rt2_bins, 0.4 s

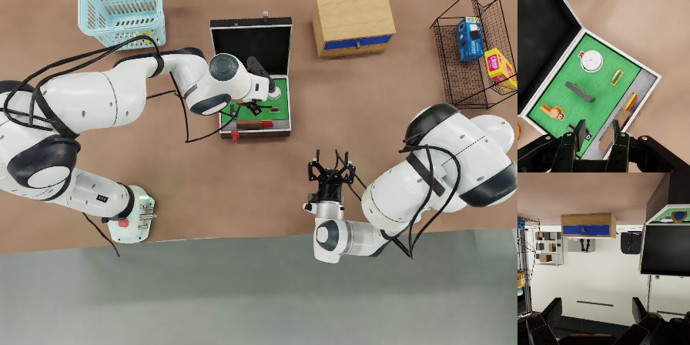R 99 -235 229, 99 -16 2, 16 99 -3, 89. L 295 26 212, 16 -16 -97, -83 -55 -5, 41. Camera -156 16 1217, 20 0 -98, -6 -100 -1

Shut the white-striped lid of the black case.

0 126 121 128 127 128 128 1 155 118 157 117 120 183 140
